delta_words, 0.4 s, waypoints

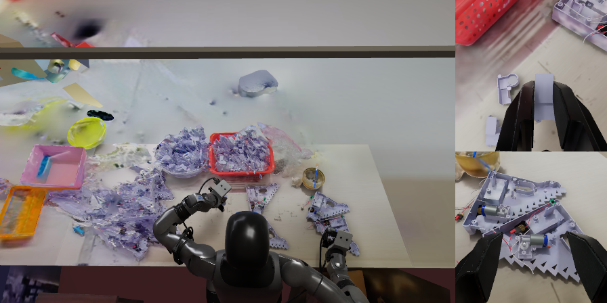R 418 1015 263, 31 46 83, 94 -1 -34, 58. L -26 1011 415, 41 79 46, 70 6 -72, 15. Camera 1102, -1 84 54, 100 1 0

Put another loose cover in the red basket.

R right 0 open 2 L right 18 up 39 away 116 tipaway 11 ccw 25 tipright 8 close 15
